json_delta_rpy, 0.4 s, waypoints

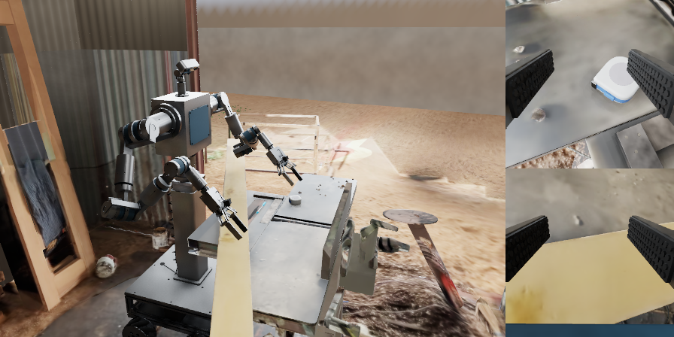R 510 -474 108, 71 -4 -71, 12 -98 16, 74. L 572 136 102, 71 -23 -67, -33 -94 -3, 69. Camera 992 -1672 847, -32 88 -34, 94 34 0

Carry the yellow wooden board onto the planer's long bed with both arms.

{"right": {"position": {"x": 2.6, "y": -87.3, "z": -4.4}, "rotation": {"roll": 6.1, "pitch": -15.9, "yaw": -21.9}, "grip": 1.00}, "left": {"position": {"x": 22.7, "y": 30.9, "z": -2.4}, "rotation": {"roll": -2.9, "pitch": -11.8, "yaw": -9.9}, "grip": 0.83}}
